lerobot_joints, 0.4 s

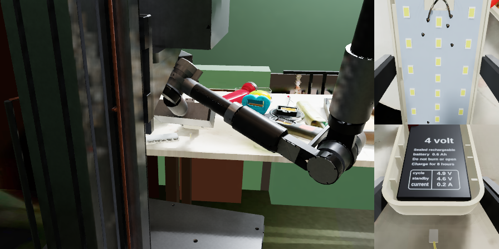R joints 102 -93 -152 -98 -39 80 62, 340 -16 26, 82 1 -58, 1 -100 -1, 56. L joints -118 -100 151 -89 -21 110 -17, 435 62 58, 0 0 -100, -77 -64 0, 55. Camera -631 -250 446, 89 23 -39, 25 -97 0
{"right_j1.pos": 101.8, "right_j2.pos": -93.4, "right_j3.pos": -152.4, "right_j4.pos": -97.7, "right_j5.pos": -38.9, "right_j6.pos": 79.6, "right_j7.pos": 62.2, "right_grip.pos": 68, "left_j1.pos": -118.0, "left_j2.pos": -99.6, "left_j3.pos": 151.2, "left_j4.pos": -89.2, "left_j5.pos": -21.3, "left_j6.pos": 110.1, "left_j7.pos": -16.8, "left_grip.pos": 67}

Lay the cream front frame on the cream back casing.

{"right_j1.pos": 99.8, "right_j2.pos": -93.1, "right_j3.pos": -150.0, "right_j4.pos": -94.9, "right_j5.pos": -40.7, "right_j6.pos": 72.2, "right_j7.pos": 60.6, "right_grip.pos": 54, "left_j1.pos": -118.3, "left_j2.pos": -100.9, "left_j3.pos": 154.0, "left_j4.pos": -88.9, "left_j5.pos": -22.2, "left_j6.pos": 110.0, "left_j7.pos": -3.6, "left_grip.pos": 54}
